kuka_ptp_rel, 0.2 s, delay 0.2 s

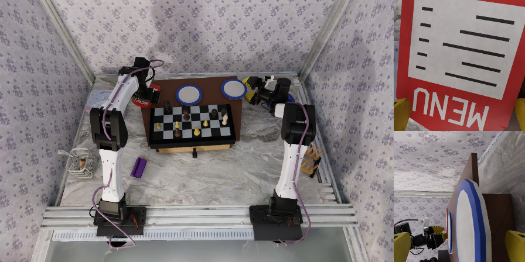R joints -8 135 83 37 -62 72, 568 -232 113, 57 81 -14, -2 -16 -99, 79. L joints -11 130 120 -63 -7 3, 507 245 111, 29 8 -95, -16 -98 -14, 87. Camera -171 -6 974, 50 1 -86, -1 -100 -1

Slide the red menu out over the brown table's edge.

R: GRIP(80.5)
L: PTP_REL {A1 -0.18, A2 -0.11, A3 0.13, A4 -0.21, A5 -0.09, A6 -0.04}
L: GRIP(87.2)
